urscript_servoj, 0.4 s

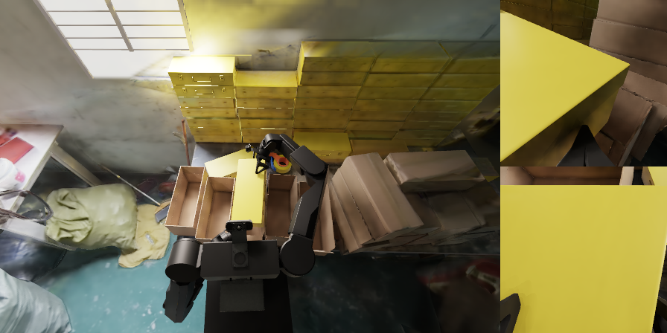R joints -93 23 108 -53 -123 67 76, 503 -77 314, -32 45 -83, 94 10 -31, 100. L joints -23 -15 -30 137 19 -19 -25, 189 -27 257, 53 -85 -2, -83 -53 17, 0. Camera -148 -44 1335, 54 0 -84, -3 -100 -2
servoj([-1.6246, 0.3958, 1.8790, -0.9194, -2.1513, 1.1663, 1.3183]) # right
rq_move(0) # right
servoj([-0.4018, -0.2668, -0.5261, 2.3842, 0.3313, -0.3364, -0.4446]) # left
rq_move(255) # left

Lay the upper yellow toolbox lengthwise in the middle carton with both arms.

servoj([-1.6453, 0.3445, 1.9612, -0.9123, -2.1739, 1.2294, 1.2684]) # right
rq_move(1) # right
servoj([-0.4454, -0.1937, -0.5358, 2.4170, 0.2488, -0.2815, -0.4450]) # left
